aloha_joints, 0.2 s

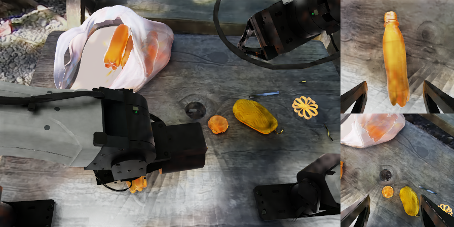R joints 27 62 72 -67 -2 -2, 228 -186 267, 48 28 -83, 50 -87 -1, 65. L joints -83 94 63 -63 -22 -96, 93 55 89, 36 11 -93, 22 -98 -4, 73. Camera -83 -1 550, 51 -7 -86, -7 -100 3
[-1.455, 1.649, 1.102, -1.100, -0.379, -1.680, 0.74, 0.471, 1.075, 1.259, -1.161, -0.034, -0.038, 0.67]

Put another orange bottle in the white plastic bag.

[-1.538, 1.703, 1.144, -1.144, -0.401, -1.879, 0.75, 0.471, 1.075, 1.259, -1.161, -0.034, -0.038, 0.68]
